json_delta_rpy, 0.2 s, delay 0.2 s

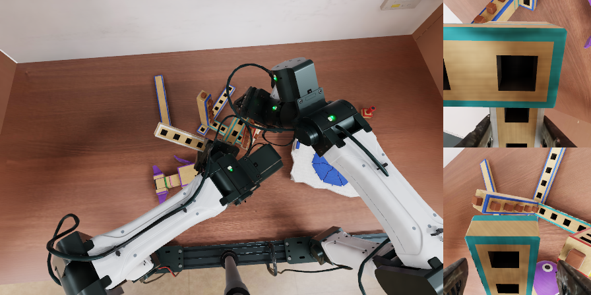R 346 -51 262, 50 46 -73, -17 -78 -60, 64. L 269 59 221, 70 33 -64, -70 51 -50, 31. Camera 72 31 786, 32 -2 -95, -7 -100 0

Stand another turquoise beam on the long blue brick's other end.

{"right": {"position": {"x": 0.2, "y": 0.1, "z": -0.6}, "grip": 0.68}, "left": {"grip": 0.00}}
